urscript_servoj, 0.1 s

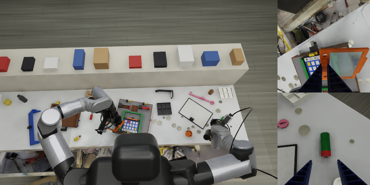R joints -37 -88 82 -92 -8 36 39, 337 -615 56, 50 -50 -71, -71 -71 0, 49. L joints -92 55 -87 -95 -66 -72 65, 312 91 181, -32 -15 -93, 46 84 -29, 11. Camera -1 -26 1341, 42 -2 -91, -4 -100 1
servoj([-0.6437, -1.5419, 1.4344, -1.6046, -0.1437, 0.6272, 0.6888]) # right
rq_move(133) # right
servoj([-1.6005, 0.9661, -1.5172, -1.6590, -1.1435, -1.2498, 1.1369]) # left
rq_move(228) # left

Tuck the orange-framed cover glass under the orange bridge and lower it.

rq_move(134) # right
servoj([-1.6129, 0.9403, -1.5324, -1.6331, -1.1232, -1.2455, 1.3106]) # left
rq_move(255) # left
